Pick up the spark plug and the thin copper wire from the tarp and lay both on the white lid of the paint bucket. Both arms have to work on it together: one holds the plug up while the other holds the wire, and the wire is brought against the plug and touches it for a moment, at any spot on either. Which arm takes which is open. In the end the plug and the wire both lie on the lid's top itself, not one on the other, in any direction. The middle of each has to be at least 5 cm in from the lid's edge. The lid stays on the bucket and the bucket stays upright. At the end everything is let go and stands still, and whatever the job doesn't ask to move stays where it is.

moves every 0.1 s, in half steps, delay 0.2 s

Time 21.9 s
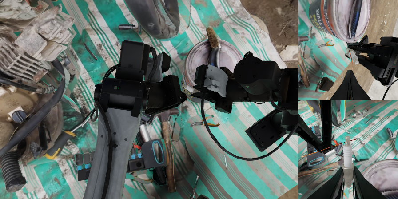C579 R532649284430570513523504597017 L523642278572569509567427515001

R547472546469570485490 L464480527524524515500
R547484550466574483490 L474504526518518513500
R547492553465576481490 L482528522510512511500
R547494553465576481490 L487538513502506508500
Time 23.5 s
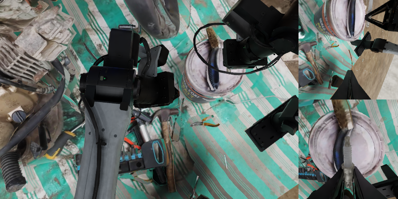C579 R555651305487599510599512504017 L517637280569572509573431498001

R515522491494504494490 L498508499
R515522491494504494490 L498508499
R515520491494504494490 L498508499
R515520491494502494490 L498508499
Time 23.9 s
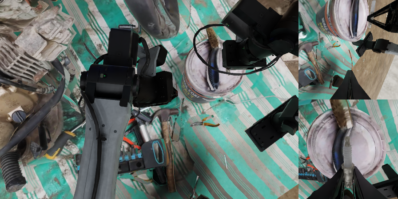C579 R555651305487599509599513503017 L517638281568573508573432499001

R515520491494502494490 L498508499
R517520492494502494490 L498508499
R517520492494502494490 L498506499
R515520491494502494490 L498506499
R515520491494502494490 L501506498
R515520491495502492490 L501504498
R515520491495502492490 L501504498
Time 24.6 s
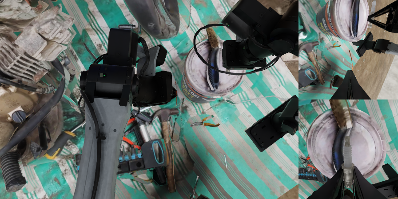C579 R555651305487599509599513503017 L517638281568573508573432499001

R515520491495502492490 L501504498
R515520491495502492490
R515520491495502492490 L501504498
R513516494496502495490
R509510496
R506504499
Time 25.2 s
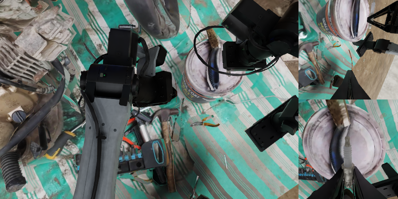C579 R556653304489599508599511502017 L517638281568573508573432499001

R504502500
R504502500
R504502500
R504502500
R504502500
R503502499
hold
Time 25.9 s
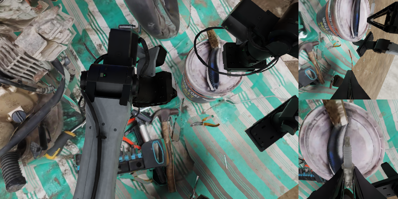C579 R556653304489599507599511502017 L517638281568573508573432499001

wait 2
R501506503499500497490
R499510506
R499510506500500496490
R499512506499500494490
R499514506499500494490
R499516506498500492490
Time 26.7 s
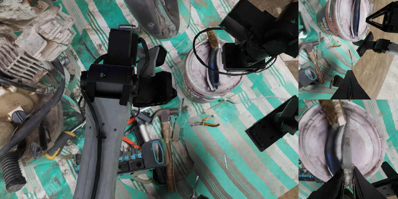C579 R556655304492599506600508501017 L517638281568573508573432499001

R500516504500500493490
R500514504499500494490
R500514504499500494490
R500516504498500492490
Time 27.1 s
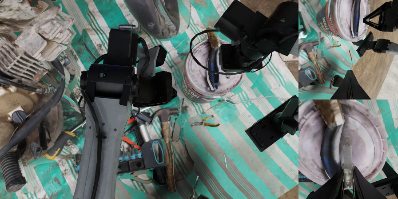C579 R556658304495600503600505501017 L517638281568573508573432499001

R500518504498500492490
R500516504498500492490
R500516504498500492490
R500516504497500493490
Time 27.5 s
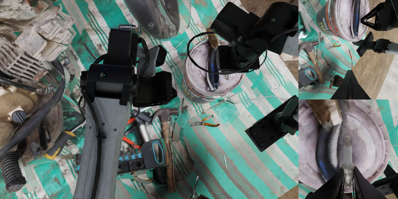C579 R557661304499600500600501501017 L517638281568573508573432499001

R500514504497500493490
R500514504499500494490
R500500500500500500490
hold
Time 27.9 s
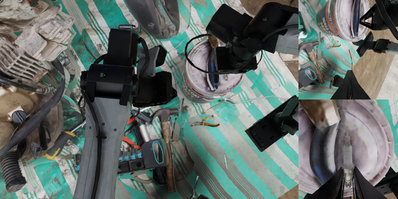C579 R557662304502600498600498501017 L517638281568573508573432499001

R500498500
R500496500
R500494500
R499492502
R496490502
R496488502
R496490502
R496490502502500501514
R496490502502500501508
R495490504502500501505
R492490505
R492490505
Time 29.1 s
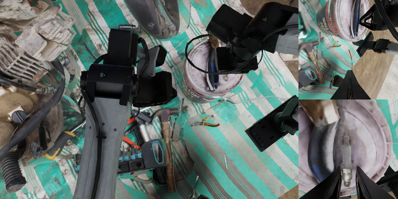C579 R557662304502600497600498501024 L517638281568573508573432499001

R492490505
R492490505
R494476506 L509502508
R494462506 L520504517502500501500
R496434510 L542510543505498503500
R502410513504500505500 L567508563510498504500
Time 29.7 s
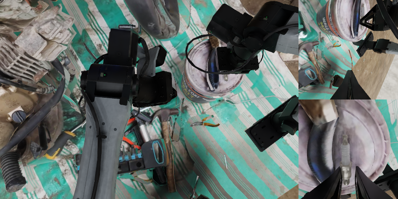C579 R558660303504600496600496501024 L517640282568573508573432500001

R541396533511486509510 L583504575513498506500
R577394550518470513510 L585504579510496506500
R610396559520456513515 L581510581512494507500
R619400562523446512511 L576516582513492506500
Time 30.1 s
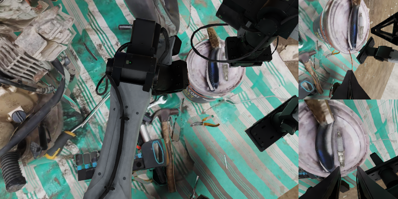C579 R565646306503600496600497500033 L529644292566574510575434496001

R579434544517452506505 L557534564508494505500
R533466523512460503500 L536548548505494503500
R503486507507470500500 L518544532503496502500
R501490503504482500500 L510534522
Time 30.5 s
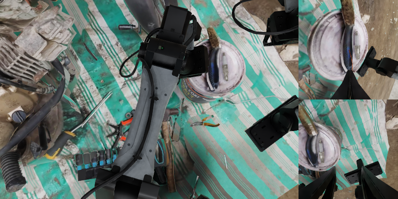C579 R580635314498600504599501513043 L539651302564576514577436494001

R501490503504490500500 L508518510
R501490503504494500500 L506510501
R501490503504496500500 L506506499
R501490503504496500500 L506504499
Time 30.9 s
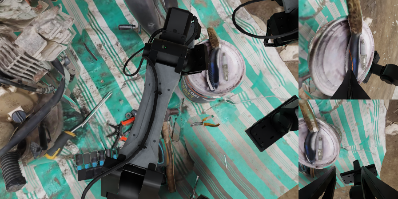C579 R580635314498600504598501522043 L540656306564575516577436495001

R500490504504496500500 L506504499
R500490504504496500500 L506504499
R500490504504496500500 L506504499
R500490504504496500500 L504502500
R500490504504496500500 L506504499
R501490503 L506504499
R502494501 L506502499
